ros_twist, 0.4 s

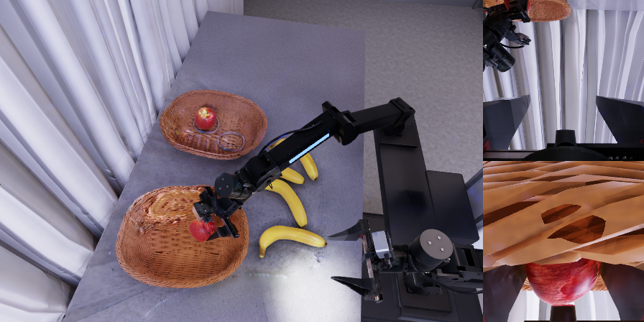R 560 171 57, 59 44 -68, -60 80 0, 68. L 241 276 246, 99 11 -2, -11 99 2, 84. Camera 407 532 958, 7 -55 -83, -99 -13 0

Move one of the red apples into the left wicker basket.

right_twist: {linear: {x: 0.002, y: -0.002, z: 0.003}, angular: {x: -0.01, y: 0.00, z: 0.00}}
right_gripper: {position: 0.083}
left_twist: {linear: {x: 0.000, y: 0.000, z: 0.000}, angular: {x: 0.00, y: 0.00, z: 0.00}}
left_gripper: {position: 0.084}
